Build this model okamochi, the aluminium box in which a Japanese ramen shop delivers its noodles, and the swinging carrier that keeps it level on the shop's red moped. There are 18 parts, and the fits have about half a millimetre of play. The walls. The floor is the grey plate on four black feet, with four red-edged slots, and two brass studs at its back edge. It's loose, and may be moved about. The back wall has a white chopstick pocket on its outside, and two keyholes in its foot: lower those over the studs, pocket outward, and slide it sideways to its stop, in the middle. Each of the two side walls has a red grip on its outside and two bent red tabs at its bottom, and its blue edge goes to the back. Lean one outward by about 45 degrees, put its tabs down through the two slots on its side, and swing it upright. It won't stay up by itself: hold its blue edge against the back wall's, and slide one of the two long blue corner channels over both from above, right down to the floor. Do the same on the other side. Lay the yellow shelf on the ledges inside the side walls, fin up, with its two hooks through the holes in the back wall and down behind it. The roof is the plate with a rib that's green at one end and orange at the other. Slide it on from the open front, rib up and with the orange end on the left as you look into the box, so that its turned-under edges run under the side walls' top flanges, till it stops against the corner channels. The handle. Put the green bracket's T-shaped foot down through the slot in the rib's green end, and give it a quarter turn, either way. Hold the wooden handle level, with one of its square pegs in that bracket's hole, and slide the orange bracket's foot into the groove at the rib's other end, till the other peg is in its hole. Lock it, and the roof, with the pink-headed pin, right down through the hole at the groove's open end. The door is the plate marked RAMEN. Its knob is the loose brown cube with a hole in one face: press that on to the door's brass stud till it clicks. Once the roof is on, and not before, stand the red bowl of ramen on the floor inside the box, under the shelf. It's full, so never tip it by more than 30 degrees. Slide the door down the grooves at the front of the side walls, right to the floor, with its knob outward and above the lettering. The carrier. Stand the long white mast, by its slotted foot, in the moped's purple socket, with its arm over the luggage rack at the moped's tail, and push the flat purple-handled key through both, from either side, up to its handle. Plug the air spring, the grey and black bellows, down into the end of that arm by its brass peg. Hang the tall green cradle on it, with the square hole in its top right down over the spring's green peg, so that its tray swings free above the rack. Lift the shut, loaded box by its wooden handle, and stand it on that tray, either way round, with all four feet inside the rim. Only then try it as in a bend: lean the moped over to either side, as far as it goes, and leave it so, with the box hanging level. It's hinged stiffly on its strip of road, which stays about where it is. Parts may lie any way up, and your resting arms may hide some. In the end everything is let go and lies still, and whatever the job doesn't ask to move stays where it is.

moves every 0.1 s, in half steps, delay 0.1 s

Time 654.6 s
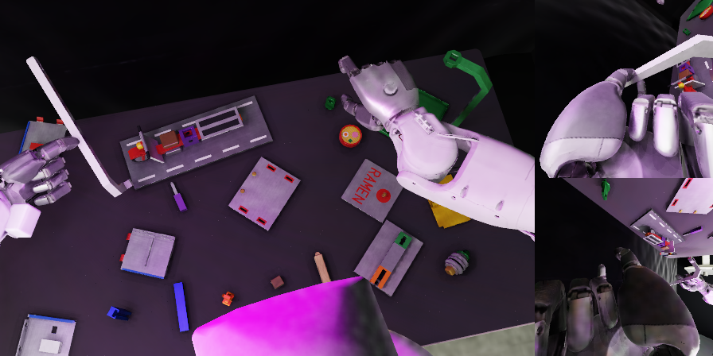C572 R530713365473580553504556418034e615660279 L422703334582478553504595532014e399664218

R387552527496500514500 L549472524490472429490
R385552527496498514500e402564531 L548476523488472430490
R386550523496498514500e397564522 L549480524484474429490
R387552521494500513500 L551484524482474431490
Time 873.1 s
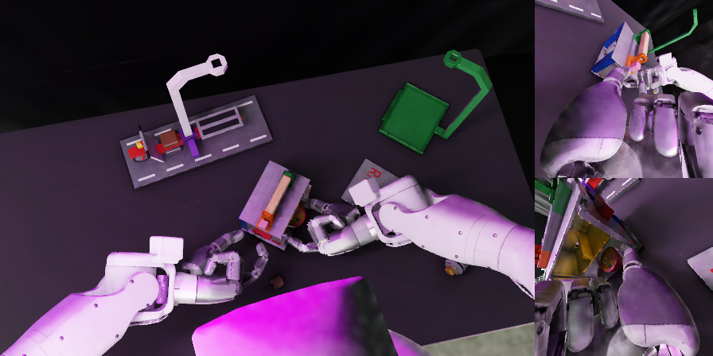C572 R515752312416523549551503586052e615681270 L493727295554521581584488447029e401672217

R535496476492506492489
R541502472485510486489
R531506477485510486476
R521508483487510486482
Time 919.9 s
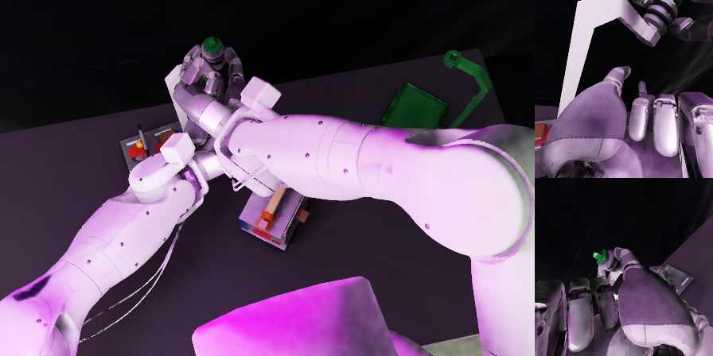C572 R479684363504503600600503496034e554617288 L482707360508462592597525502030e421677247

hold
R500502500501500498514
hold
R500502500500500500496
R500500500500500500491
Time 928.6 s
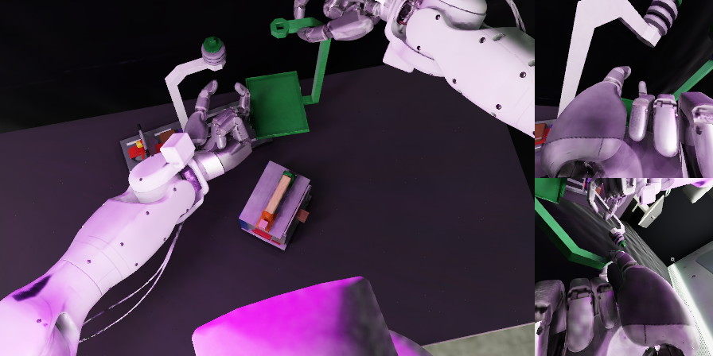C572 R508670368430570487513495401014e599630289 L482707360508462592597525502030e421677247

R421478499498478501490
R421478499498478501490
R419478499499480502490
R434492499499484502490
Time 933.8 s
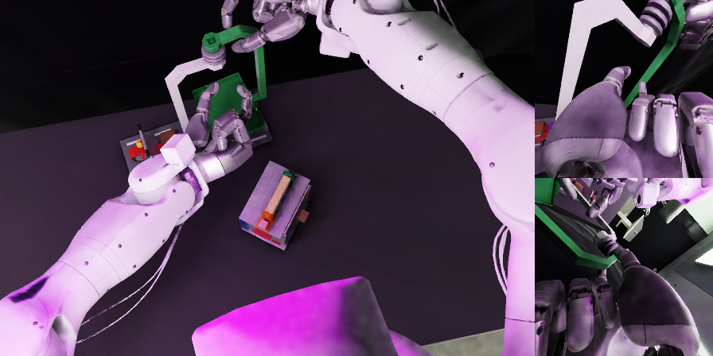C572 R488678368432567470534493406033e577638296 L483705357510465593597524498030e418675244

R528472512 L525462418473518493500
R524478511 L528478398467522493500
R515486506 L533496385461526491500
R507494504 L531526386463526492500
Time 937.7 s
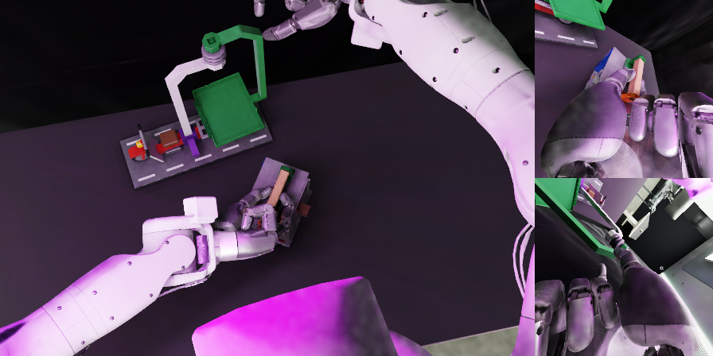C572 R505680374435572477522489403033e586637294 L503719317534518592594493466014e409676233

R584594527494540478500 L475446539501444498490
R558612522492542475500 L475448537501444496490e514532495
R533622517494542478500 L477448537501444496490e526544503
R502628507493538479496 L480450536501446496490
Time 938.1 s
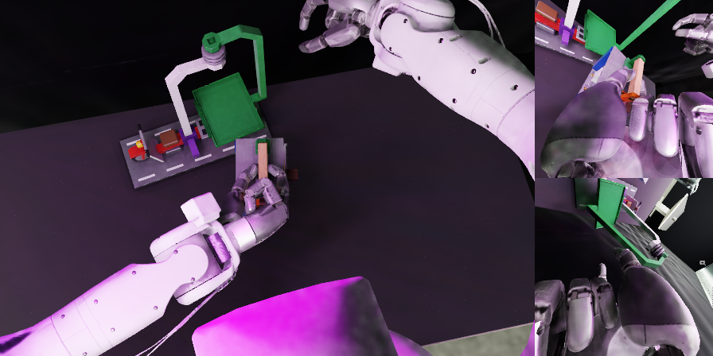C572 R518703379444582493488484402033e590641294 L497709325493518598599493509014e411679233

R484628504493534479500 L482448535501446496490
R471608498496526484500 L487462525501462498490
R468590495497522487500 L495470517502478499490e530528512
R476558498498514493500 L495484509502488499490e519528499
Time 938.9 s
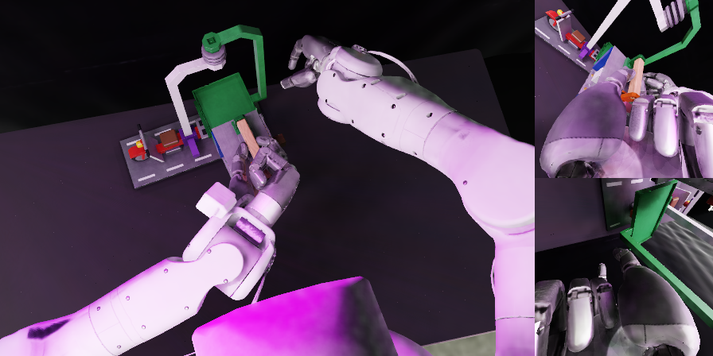C572 R511731379455589501463483409031e576652296 L494702331464520591592491539014e419686237

L499492502
L499494502
hold
hold
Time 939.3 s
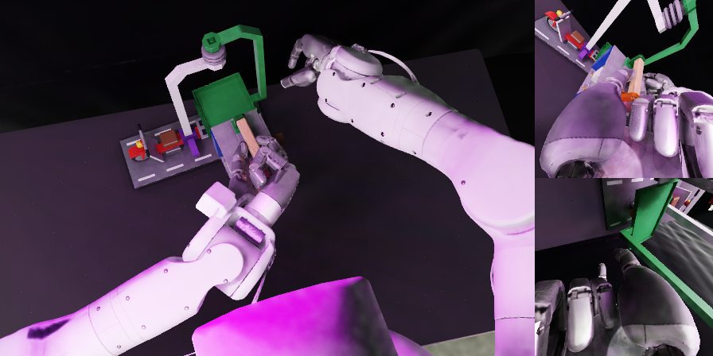C572 R511731379455589501463483409031e576652296 L494701331463519591592491539014e419686237

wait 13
L494500513500502500490
L489500526501504498490
L482502535501504496490
L481504540e508514494
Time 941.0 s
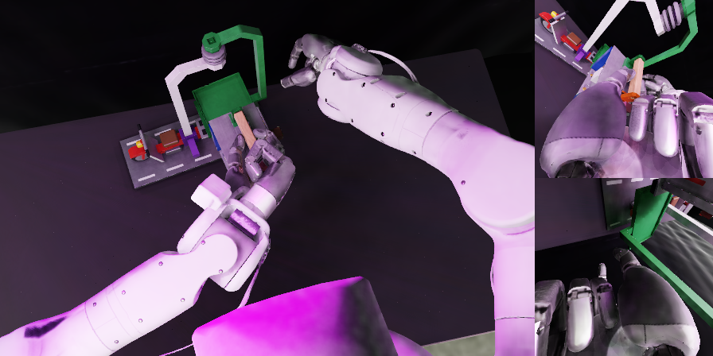C572 R511731379455589501463483409031e576652296 L491701336466519592592489537014e419686238

L479502546501502498490e515518498
L481504547
L481502549
L480500551
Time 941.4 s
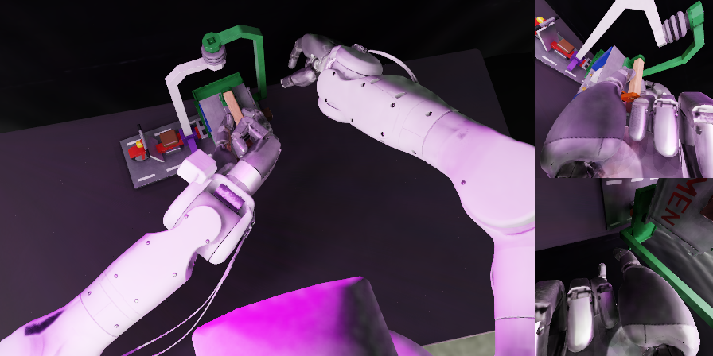C572 R511731379455589501463483409031e576652296 L486702346466518592592489536014e422688238

L480500551e524516511
L480500551e528520510
L481504549
L481502549
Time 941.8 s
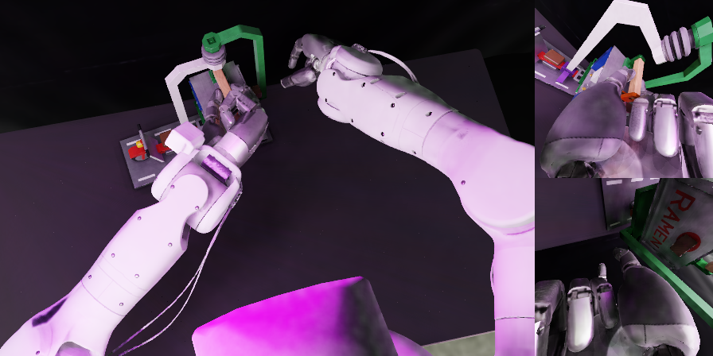C572 R511731379455589501463483409031e576652296 L481702357466518592593489536014e426689242

L487500540
L492500529e525512509
L498500514e518516501
hold
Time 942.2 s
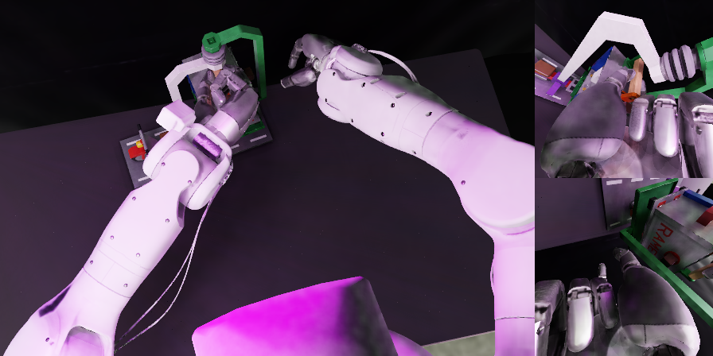C572 R511731379455589501463483409031e576652296 L479702364466518592592488536014e429689244

L502502499
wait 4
L502504499
L502506499502500501490
L502510501
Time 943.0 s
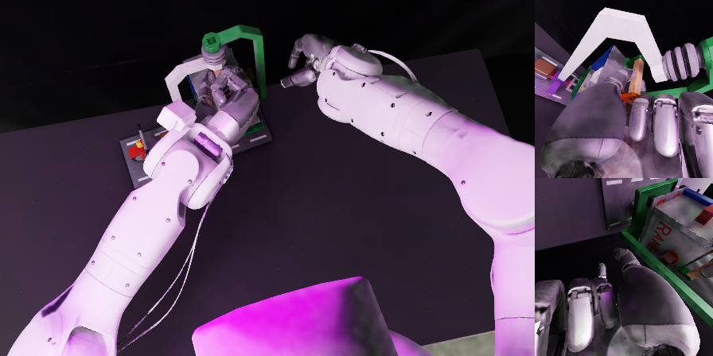C572 R511731379455589501463483409031e576652296 L479703364467518593593488536014e430691244

L502512501504498501490e512516493
L502514499e513520491
L503514497
L501512498
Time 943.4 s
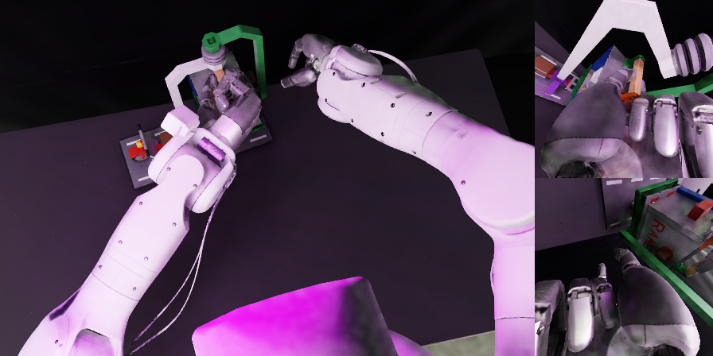C572 R511731379455589501463483409031e576652296 L480705363466517592592488536014e432693243

L501512498502500501490
L501508498
hold
hold
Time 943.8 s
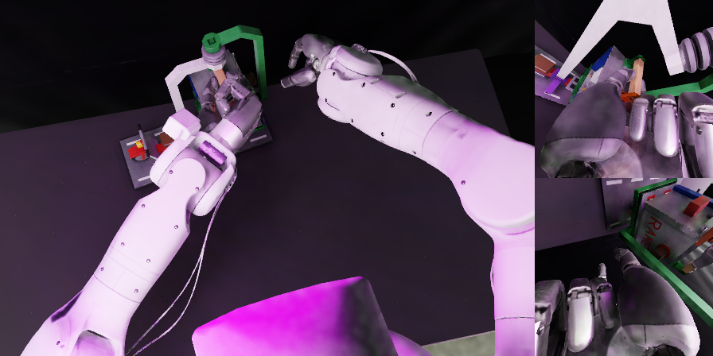C572 R511731379455589501463483409031e576652296 L480707363466516593593488536014e432693242

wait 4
L500500500500500500514
hold
hold
L500502500500500500492
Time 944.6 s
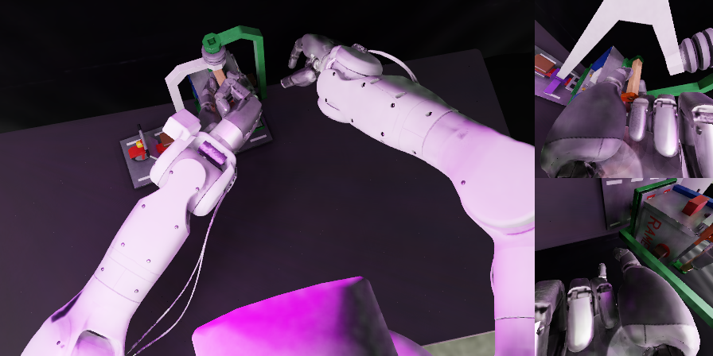C572 R511731379455589501463483409031e576652296 L480707363466515593592488536023e432693242

L500502500500500500490
L500500500500500500495
hold
hold
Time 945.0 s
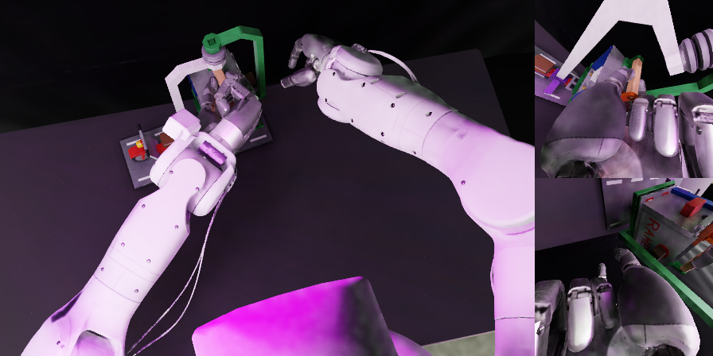C572 R511731379455589501463483409031e576652296 L480707363466515593592488536015e432693242

hold
L501498498500500500515
L501494498500500500515
L499496498500500500508
hold
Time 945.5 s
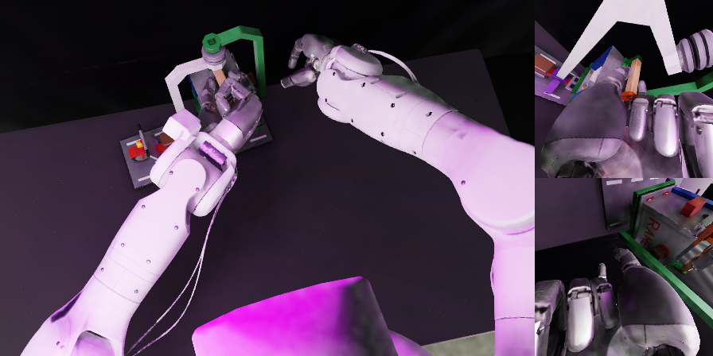C572 R511731379455589501463483409031e576652296 L480706363466515593593488536027e432693242

hold
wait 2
L503494490
L506486479
L510474455
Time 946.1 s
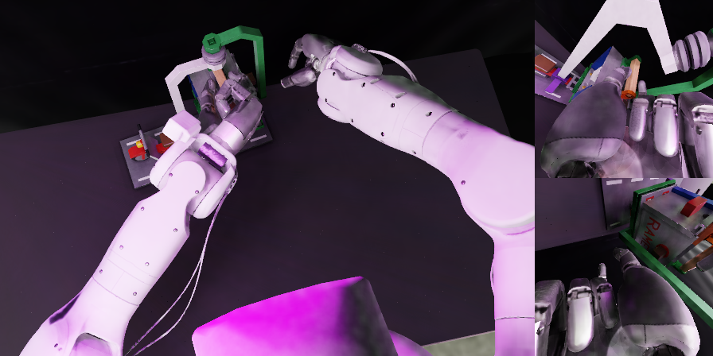C572 R511731379455589501463483409031e576652296 L481704361466515593593488536027e429694240

L511464437502500499500
L493460413510498492496
L473460395515496490500
L452492425520496489480
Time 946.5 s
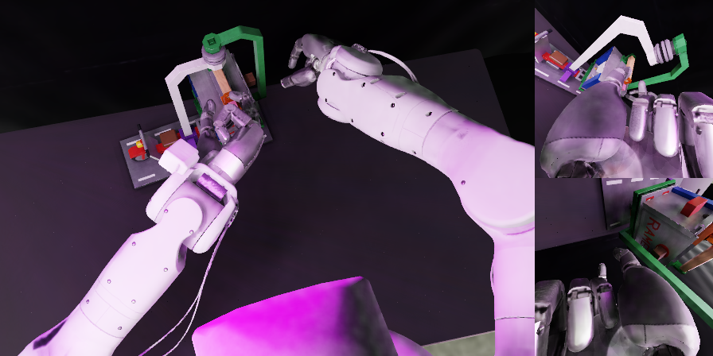C572 R511731379455589501463483409031e576652296 L480695343465510593591481536026e423695230

L438520460525498486482
L438548506522498489490e495514457
L443568542517498492500e519520493
L462548550510500494500
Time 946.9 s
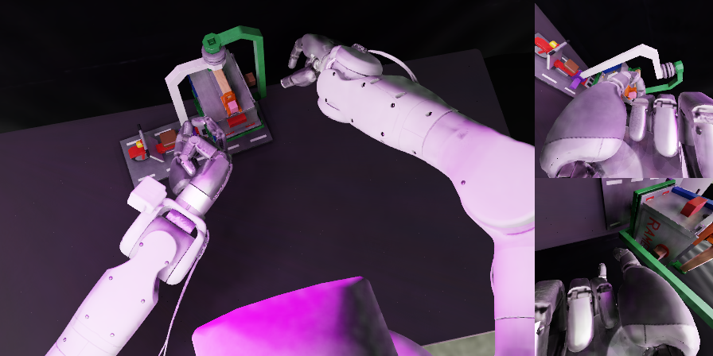C572 R511731379455589501463483409031e576652296 L466704343464498593588468534000e419697220

L475524547
L485506539
L492500529
L498498514
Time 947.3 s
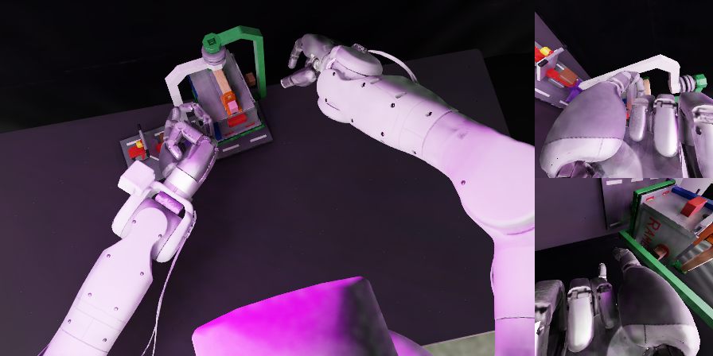C572 R511731379455589501463483409031e576652296 L462708351464498593588467534000e422698224

L501498504
hold
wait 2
L498498508
L495498517502502499500
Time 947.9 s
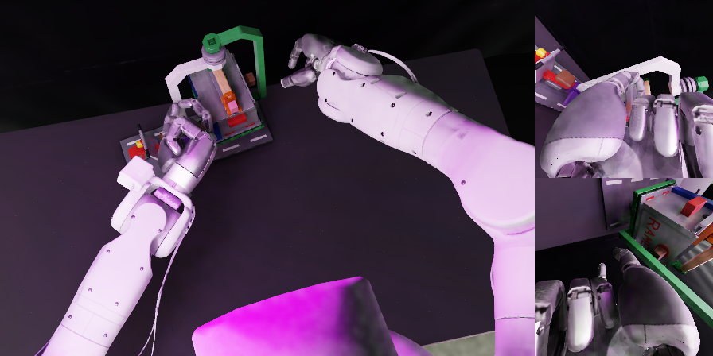C572 R511731379455589501463483409031e576652296 L462708352464498593588467533000e422698225

L495498519
L495498517
L493498517
L493500519
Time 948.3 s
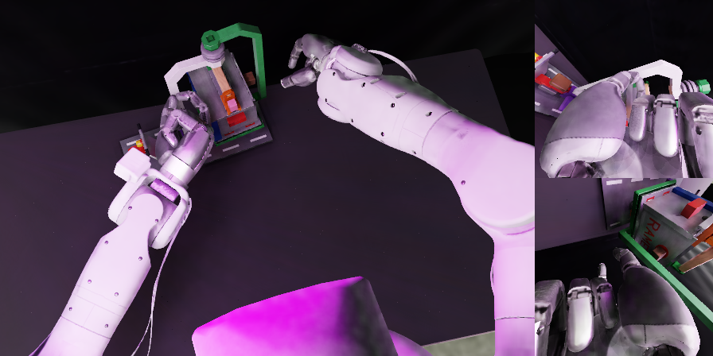C572 R511731379455589501463483409031e576652296 L460708356465497593588466532000e424697228

L493500519
L493498519
L495498519
L495498519
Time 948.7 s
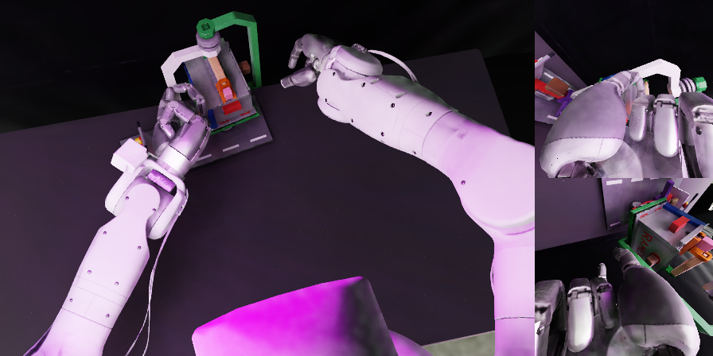C572 R511731379455589501463483409031e576652296 L459708360464497593588466532000e425697231

L495498517
L493500517
L493500517
L495500517
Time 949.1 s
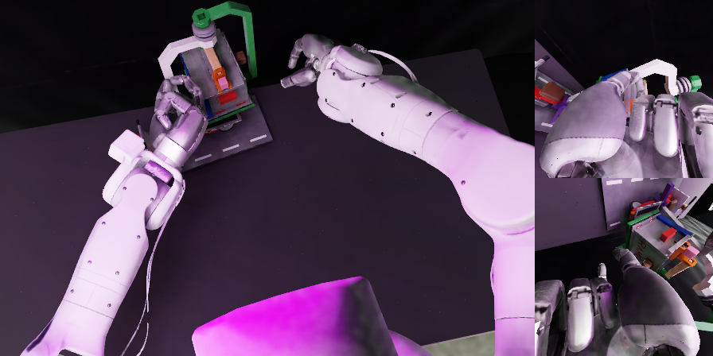C572 R511731379455589501463483409031e576652296 L457708364464497593588466532000e426696234

L497498510
hold
hold
hold
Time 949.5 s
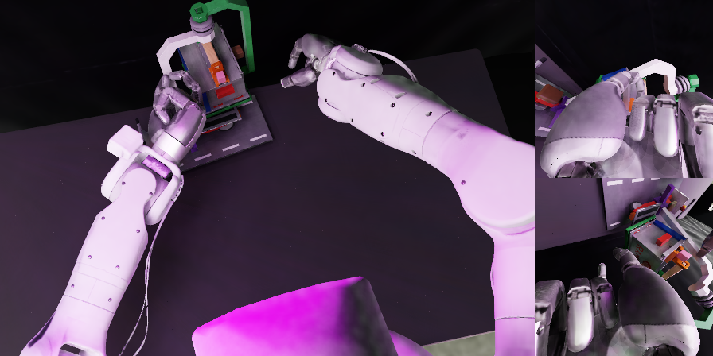C572 R511731379455589501463483409031e576652296 L457708365464497593588466532000e427696235

hold
hold
hold
hold
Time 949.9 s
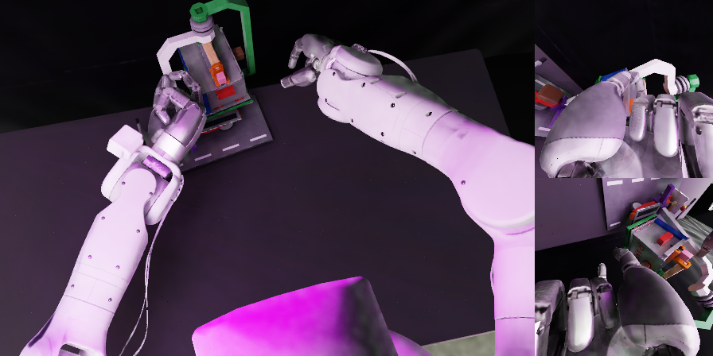C572 R511731379455589501463483409031e576652296 L457708365465497593588466532000e427696235

hold
hold
hold
hold
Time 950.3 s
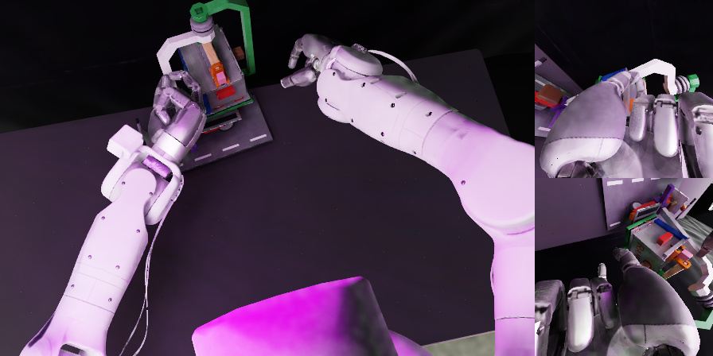C572 R511731379455589501463483409031e576652296 L457708365465497593588466532000e427696235

hold
hold
hold
hold
hold
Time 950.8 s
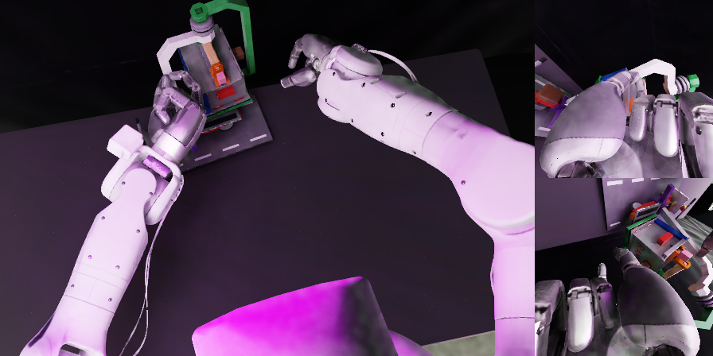C572 R511731379455589501463483409031e576651296 L457708365465497593588466532000e427696235

hold
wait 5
R509496488 L506500487
R520492479 L512500472
R540486467502502499517 L509500451
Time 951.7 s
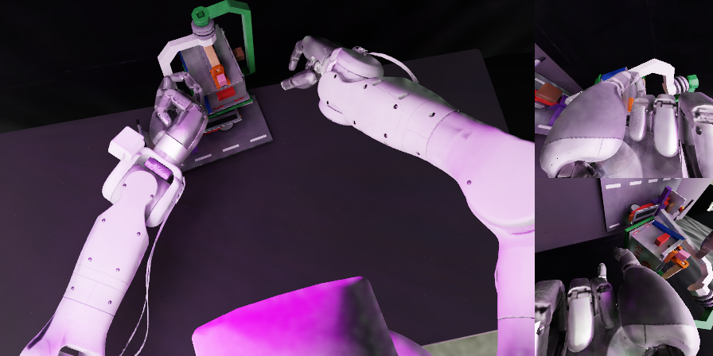C572 R513730377455589501463483409031e580649295 L459707362465496594588466532000e425696232

R550480453502502499517 L506500433
R551480456500500500531 L485496440498498499520
R546482461500500500524e547458486 L467488454498498499520
R544484460500502500523e542456484 L469488469499500502536
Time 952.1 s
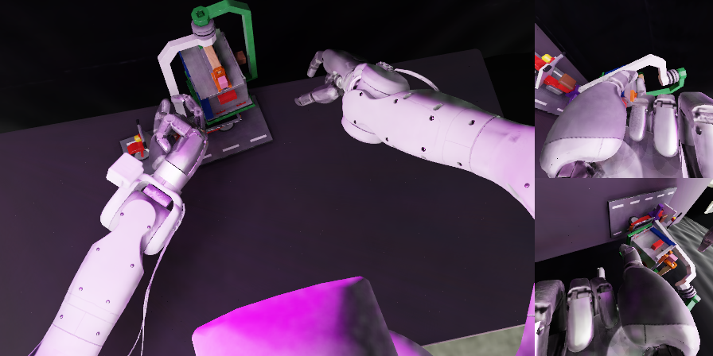C572 R522726367456590502463483409065e593642293 L457705350465497593588465532016e420696223

R544482460500500500513 L475494477499500502525
R535488470500500500507 L479492478500500500535
R526490480 L479492478500500500525
R513496489 L476490475498500499526
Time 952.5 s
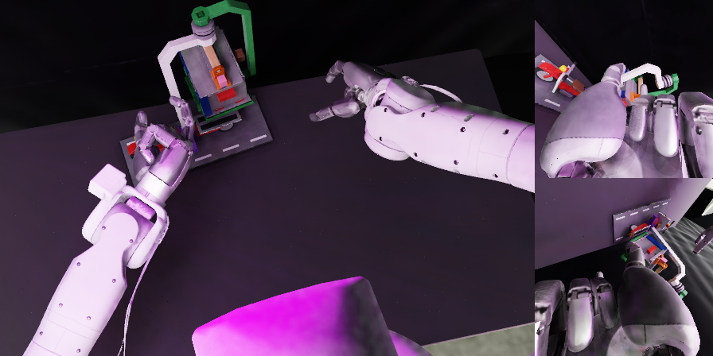C572 R529723360455589502463483409078e599636290 L452702346465496593588466532061e415694217

R504498499e491484502 L473488470498500499516
Re484482504 L476492475500500500508e489496470
L482494481e497502474
L492500490
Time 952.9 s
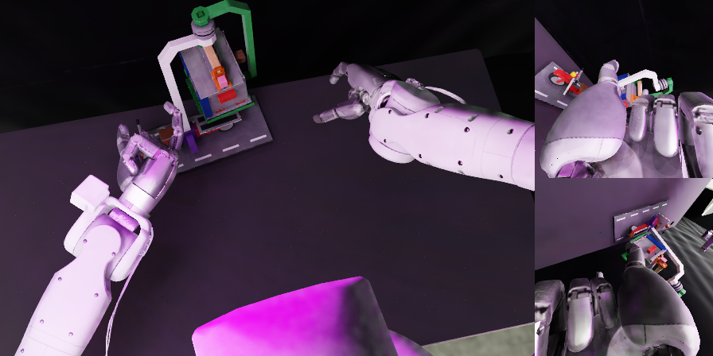C572 R530723360456590502463483409078e599633290 L447700340465496594588466532075e412692212

L497502497
hold
hold
hold
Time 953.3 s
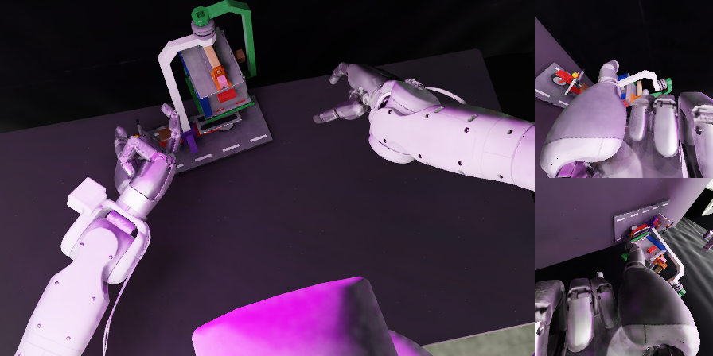C572 R530723360456590502463484409078e599633290 L447700340465496593588466532075e412692211

hold
hold
hold
hold
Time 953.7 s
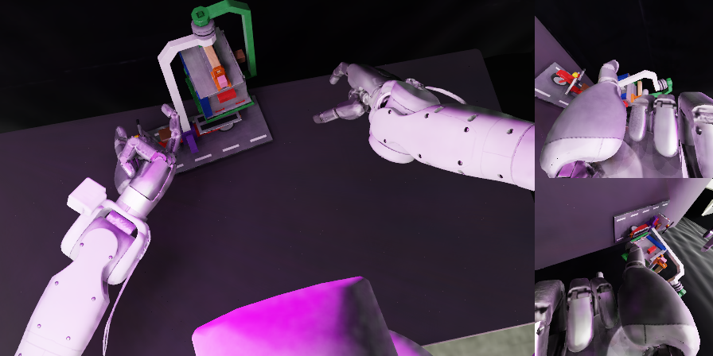C572 R530723360455590502463483409078e599633290 L447700340465497594588466532075e412692211

hold
hold
hold
hold
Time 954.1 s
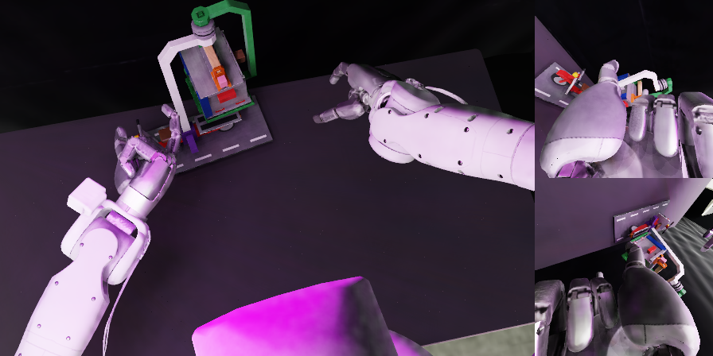C572 R530723360455590502463483409078e599633290 L447700340465497594588466532075e412692211

hold
hold
hold
hold
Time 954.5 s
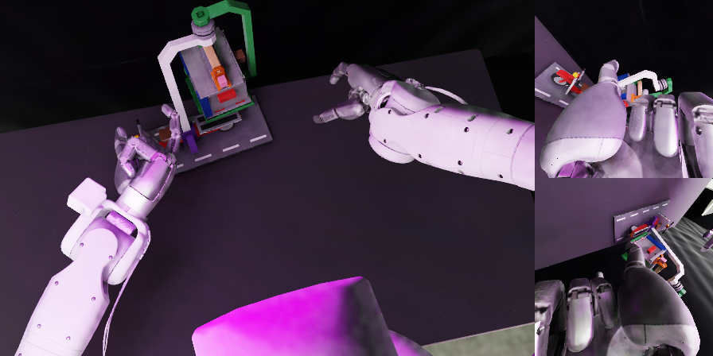C572 R530723360455590502463483409078e599633290 L447700340465497594588466532075e412692211

done
